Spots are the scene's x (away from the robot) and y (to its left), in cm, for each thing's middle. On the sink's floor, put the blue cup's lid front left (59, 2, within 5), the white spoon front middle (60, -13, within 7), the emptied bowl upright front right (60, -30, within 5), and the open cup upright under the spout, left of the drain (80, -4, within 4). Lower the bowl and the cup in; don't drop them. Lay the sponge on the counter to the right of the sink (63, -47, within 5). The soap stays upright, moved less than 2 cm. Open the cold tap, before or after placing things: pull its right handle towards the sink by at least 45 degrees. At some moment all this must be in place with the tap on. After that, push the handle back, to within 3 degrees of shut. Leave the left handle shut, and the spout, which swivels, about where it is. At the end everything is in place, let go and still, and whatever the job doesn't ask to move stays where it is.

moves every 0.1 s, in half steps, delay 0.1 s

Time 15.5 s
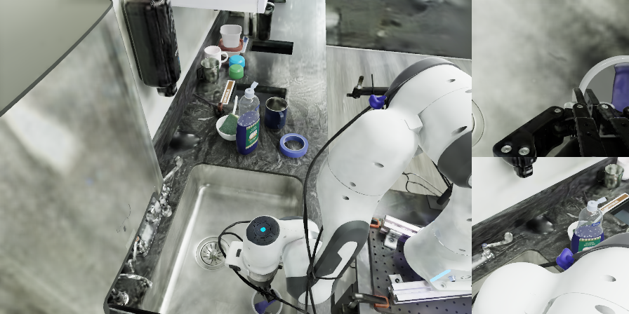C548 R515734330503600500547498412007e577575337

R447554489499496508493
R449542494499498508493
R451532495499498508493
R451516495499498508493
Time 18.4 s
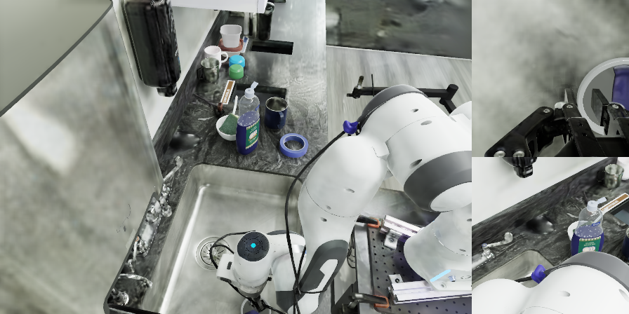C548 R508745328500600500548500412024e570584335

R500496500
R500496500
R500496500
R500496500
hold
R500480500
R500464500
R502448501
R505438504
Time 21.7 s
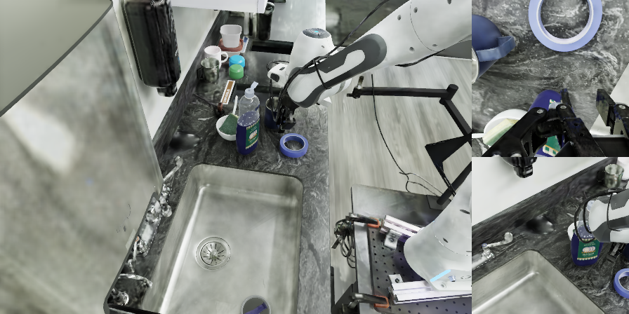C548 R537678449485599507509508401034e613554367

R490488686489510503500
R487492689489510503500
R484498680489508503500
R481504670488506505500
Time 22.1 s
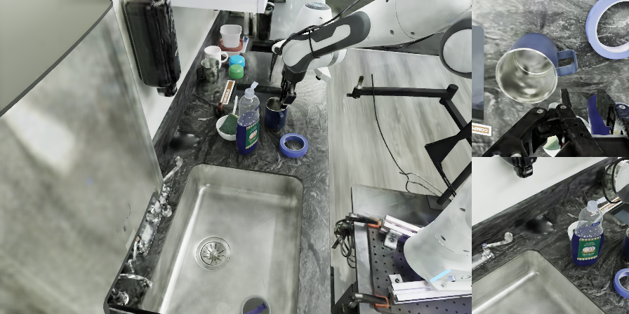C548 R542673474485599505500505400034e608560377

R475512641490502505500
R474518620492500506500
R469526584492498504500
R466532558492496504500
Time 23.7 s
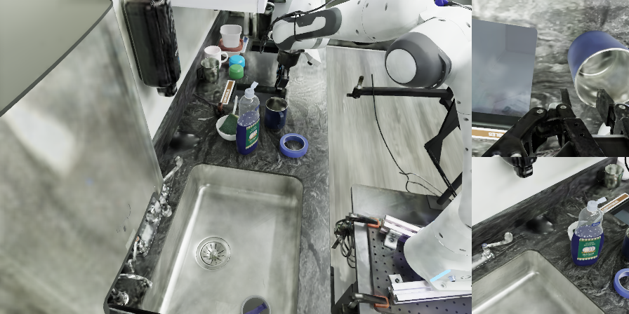C548 R540678499483599500496500400034e600577395

R498494499
R501494498
R503496497
R504498495
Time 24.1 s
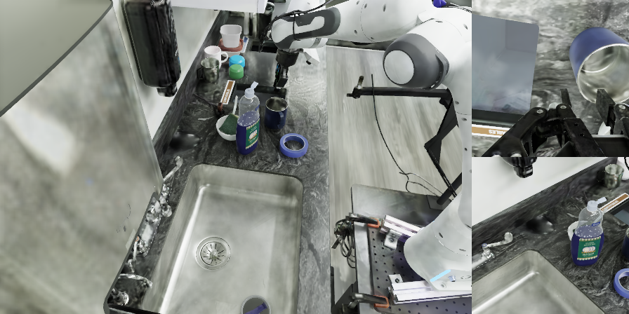C548 R539677500483598500497500400034e600578396

R504498495
R504498495
R504498495
R504498495
R504498495
R511512493
R516526490
R513548492
R508562496
R497566501
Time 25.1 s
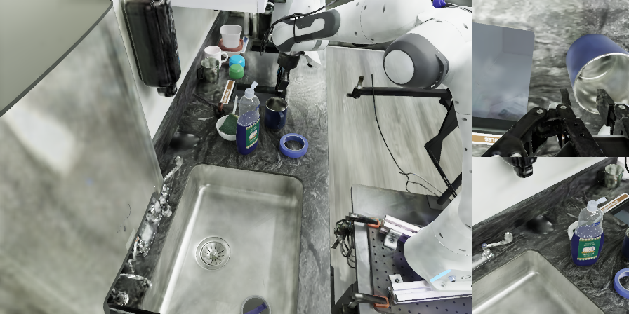C548 R541682498484599498496498400034e600578396

R494566506
R490554511
R491544514
R491528514506500502500
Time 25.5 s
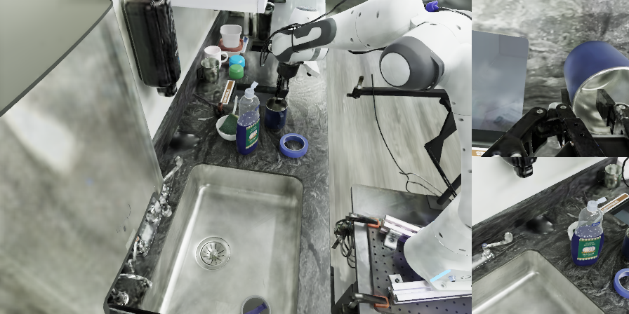C548 R541689497484599498496497400034e599580397

R493516515506500502500
R493510515505500504500
R494508513
R494508513
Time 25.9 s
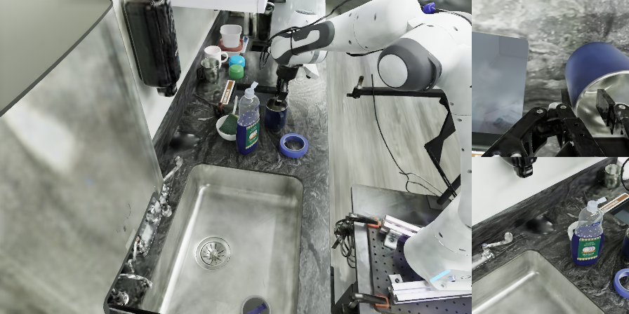C548 R541691497484599498496498400034e599581398

R494508513
R495508509
R498508506
R499506504
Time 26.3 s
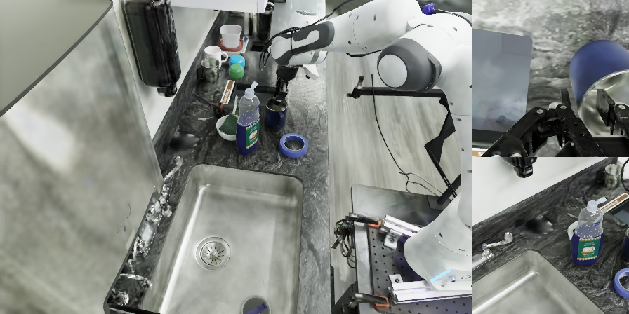C548 R540691499482598500496499400034e599581398

hold
hold
hold
hold
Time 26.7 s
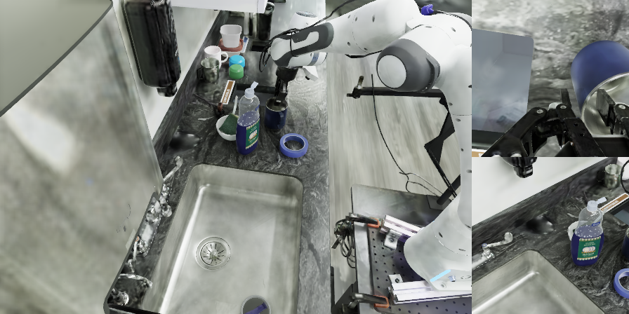C548 R540692499482598500496500400034e598582398

R500498500500500500466
R500498500500500500466
R500498500500500500469
R500498500500500500479
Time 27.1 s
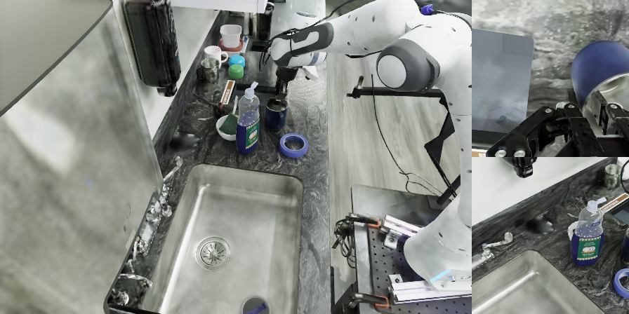C548 R540692499482598500496500400016e598582398

R500498500500500500488
R500498500501500498494
R500498500501500498494
R500498500501500498494
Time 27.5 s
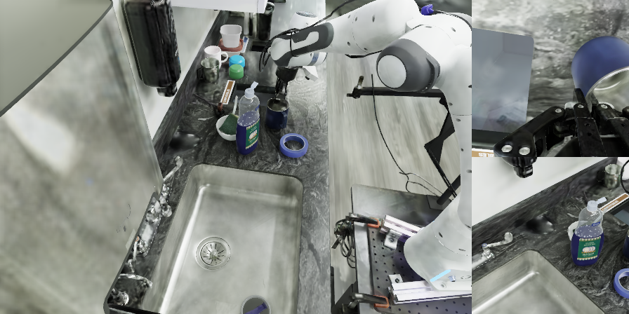C548 R540692499482598500496500400006e598581398

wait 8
R504482499
R508464496
R508446496
R508430494
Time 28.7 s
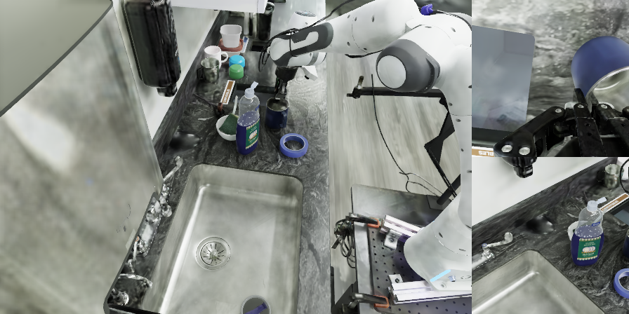C548 R539690499483598502497501400006e599580397

R507428466
R508436444
R507452393496500501494
R512468353
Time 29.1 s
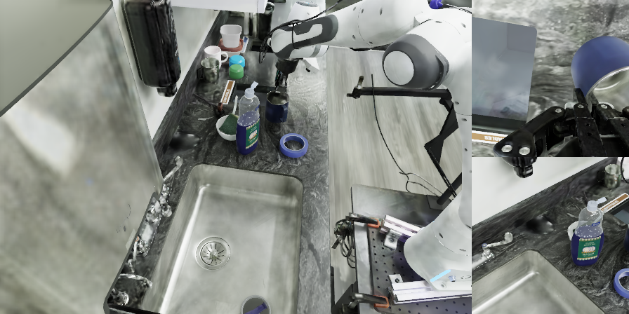C548 R539683497482598502497502400006e600576394

R512480321
R512486302498500499494
R506492294
R499496294
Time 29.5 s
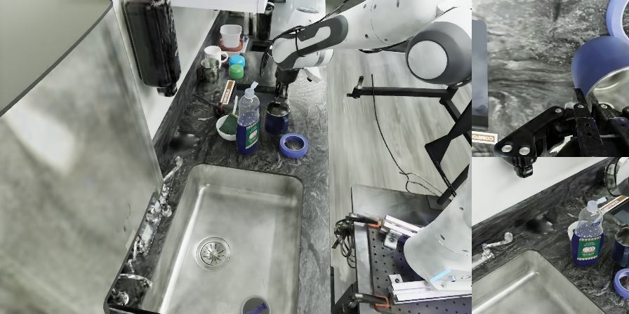C548 R536681476483599500499500400006e603566383

R489500299
R479502304
R468506313
R460510319
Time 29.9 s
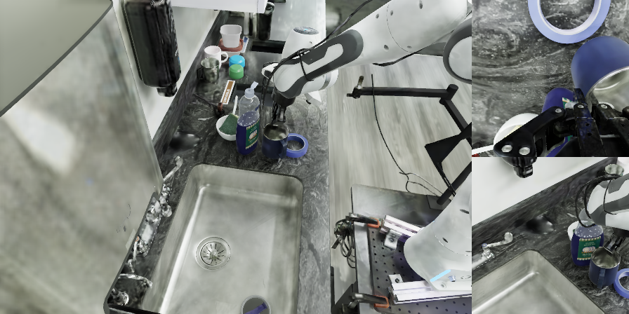C548 R530684444484599499499499400006e606557370

R450514328
R446518335
R437524345
R430528351501506503494
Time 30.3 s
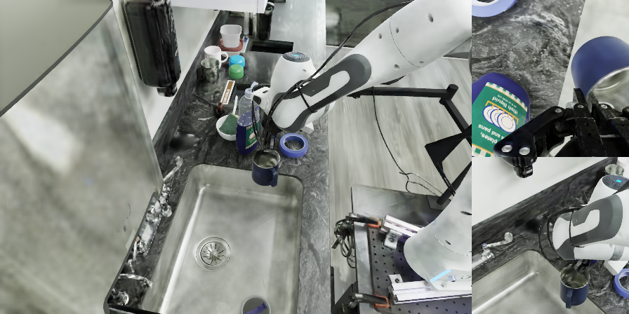C548 R521688422484599499499499400006e606555363

R423534360501506503494
R415542367501506503494
R408552376
R400558379
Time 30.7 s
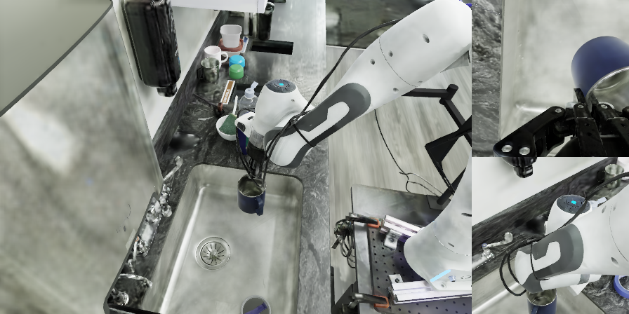C548 R509692399483599499498499400006e601557358

R392562385
R385564389
R380568390502506501494
R376570390502506501494
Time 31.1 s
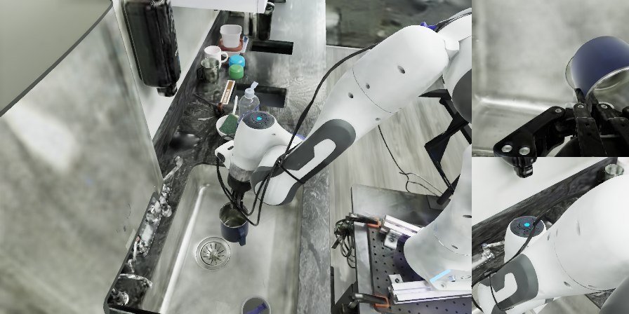C548 R493702376483599500498499400006e589564353

R374572394
R375574399
R390574418
R402574433
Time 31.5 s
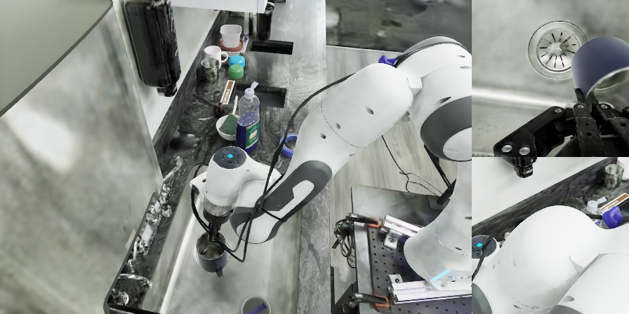C548 R479710360483598500497499400006e578573347

R429570460
R449566481
R469564498
R480560508
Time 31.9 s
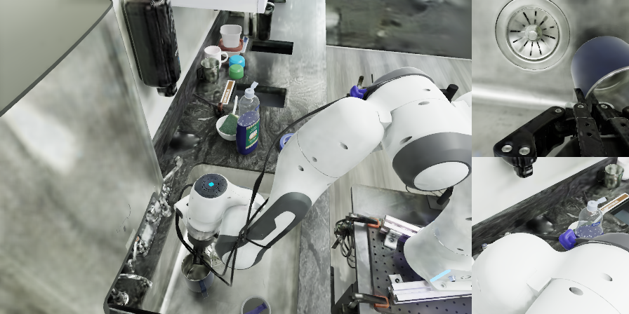C548 R469721351483598500497499400006e570583343

R484550510
R487538508
R487522506
R487510506
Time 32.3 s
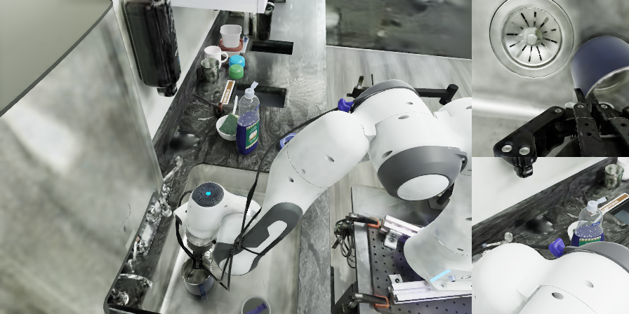C548 R469728351484599501497500400006e567588343

R490504505
R492504506
R494504504
R494504504
R494504504
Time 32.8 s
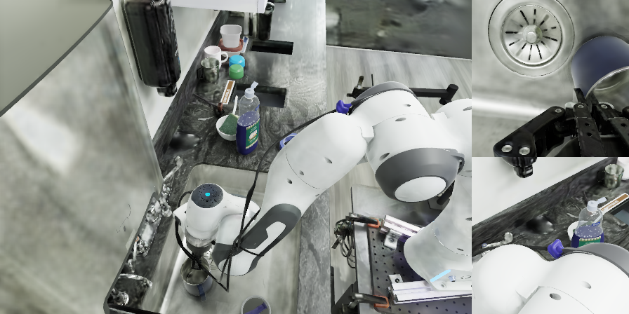C548 R468728351483599501496500400006e566589343

R496504505
R499504504
R499504502
hold
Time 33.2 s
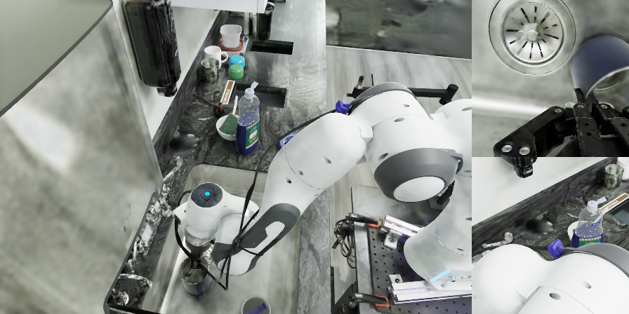C548 R467728352483598501495500400006e566590343

hold
R502504501
R502504501
R502504501
R502504501
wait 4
R503504499500500500524
R503504499500500500524
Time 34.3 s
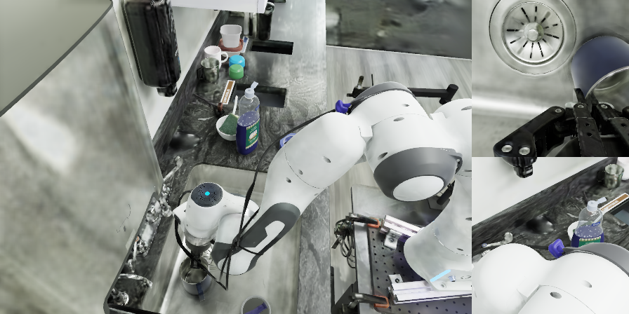C548 R467728352483598501495500400006e566590343

R503486499500500500523
R503462499500500500514
R503436499
R506418502500502500500
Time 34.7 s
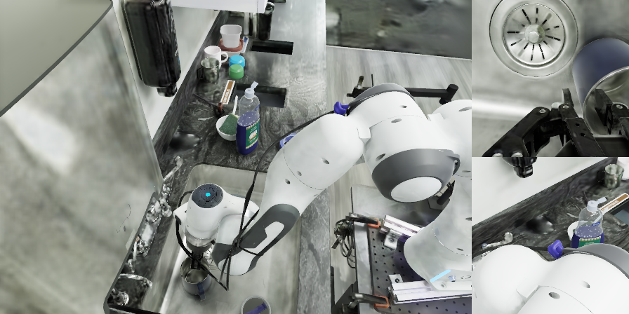C548 R467729353482598501495500400030e566590343

R515408532506512502500
R528404564510520503500
R541408606515532505492
R547410633519540506492
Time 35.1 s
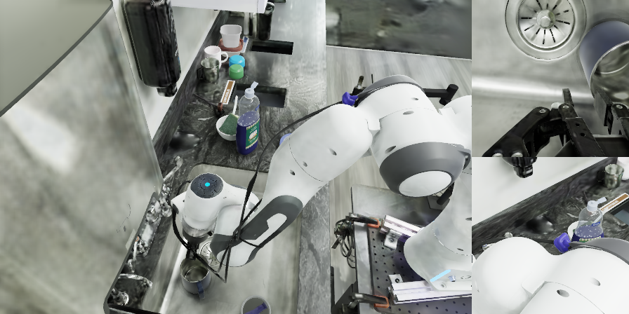C548 R465721359479598505489503401029e568586343

R550414651522546509494
R549418655524548510500
R548422652526550511500
R544424651526552511500
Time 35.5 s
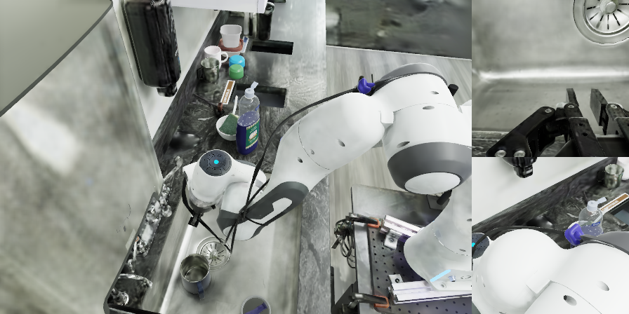C548 R469711384478595522466514407021e571581341

R540428650525552508500
R537432653525552506500
R536440657528552505500
R530442661529552501500
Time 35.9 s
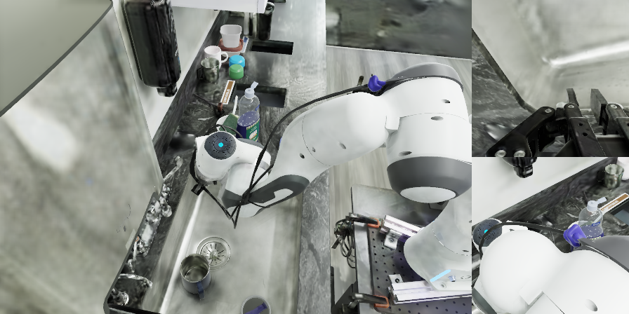C548 R474702409481589541443524421021e571582338

R525444664530552499500
R519444664530552497500
R517444661530550497500
R514446658531550495500
